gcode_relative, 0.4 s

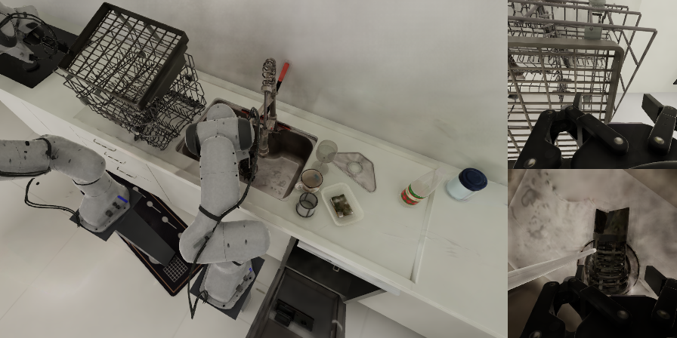R 519 -62 48, 2 -35 -94, -61 74 -29, 89. L 352 653 638, 49 2 -87, 0 100 2, 89. Camera -160 -481 1370, 45 24 -86, 47 -88 0

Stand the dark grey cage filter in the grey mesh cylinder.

T1 G91 G1 X4.4 Y-2.4 Z-13.1 A0.6 B-0.1 C-0.1 S88.8
T2 G91 G1 X0.0 Y0.0 Z0.0 A0.0 B0.0 C0.0 S88.8
